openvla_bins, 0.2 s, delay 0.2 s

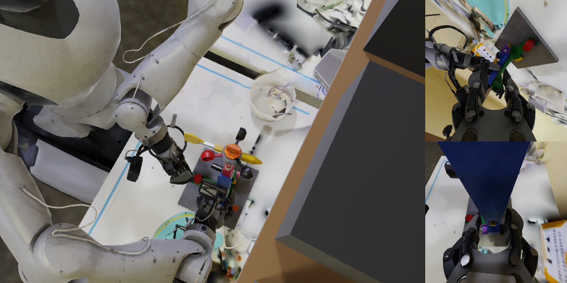R 28 136 1074, 35 -64 69, 92 38 -12, 50. L -74 91 1042, 46 71 54, 0 -60 80, 27. Camera 1199, 0 -29 -96

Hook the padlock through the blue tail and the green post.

119 145 114 125 125 131 64 128 128 128 128 128 128 59
